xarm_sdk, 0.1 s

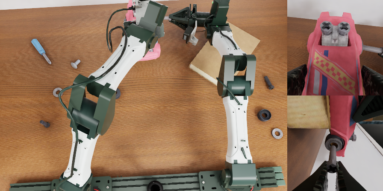R 612 -103 99, 14 99 -3, 2 2 100, 18. L 549 15 144, 72 7 -69, 10 -99 1, 87. Camera 16 28 886, 33 -1 -94, -5 -100 -1
right.set_servo_cartesian([611.6, -102.5, 99.2, 91.5, -0.7, 171.8])
right.set_gripper_position(164)
left.set_servo_cartesian([549.3, 14.7, 144.5, 178.9, -46.1, 6.7])
left.set_gripper_position(790)

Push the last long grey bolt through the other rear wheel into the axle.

right.set_servo_cartesian([611.5, -101.4, 100.2, 91.3, -0.2, 171.8])
right.set_gripper_position(38)
left.set_servo_cartesian([546.7, 16.2, 136.6, 180.3, -45.0, 5.7])
left.set_gripper_position(674)
